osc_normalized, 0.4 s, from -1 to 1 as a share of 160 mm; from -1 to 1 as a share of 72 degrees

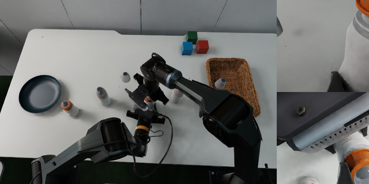R 316 -16 114, 1 1 -100, 68 74 1, 38. L 308 -13 25, 91 -17 -37, -19 -98 -2, 51. Camera -4 1 858, 41 4 -91, 4 -100 -2

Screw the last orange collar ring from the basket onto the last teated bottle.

[0.001, 0.000, -0.013, 0.005, 0.014, -0.643, 0.43, -0.002, 0.003, -0.006, 0.003, -0.001, -0.001, 0.40]
